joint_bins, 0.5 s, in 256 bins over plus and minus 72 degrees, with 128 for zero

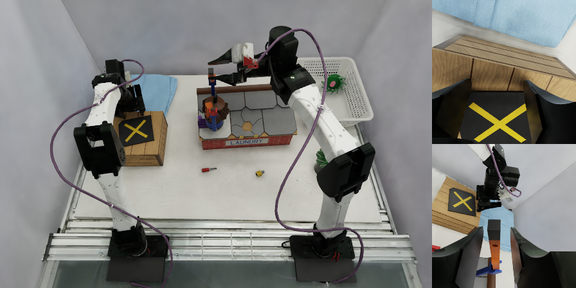R joints 26 108 115 -9 -65 -39, 395 43 424, -1 100 -2, 81 2 59, 36. L joints 8 125 115 -56 -2 -5, 485 378 117, 40 9 -91, 24 -97 0, 69. Camera -157 10 958, 51 3 -86, 1 -100 -4

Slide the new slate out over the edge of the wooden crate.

128 129 130 126 128 126 109 128 129 130 126 128 128 212
